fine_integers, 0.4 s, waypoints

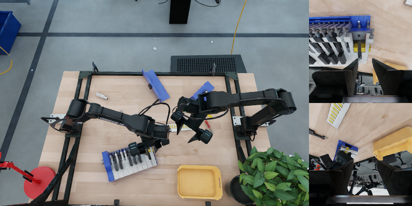R -80 -118 187, -46 37 -81, -61 -79 -1, 54. L -131 30 80, -38 -13 -92, 33 -94 0, 34. Camera -293 -2 1013, 42 2 -91, 1 -100 -2
-8000,-11786,18748,-26553,9045,8506,5443,-13056,2996,8007,29684,5075,-6205,3408

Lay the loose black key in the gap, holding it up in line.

-7993,-11784,18759,-26569,9030,8490,5476,-13059,2939,9734,29666,5099,-6206,5456
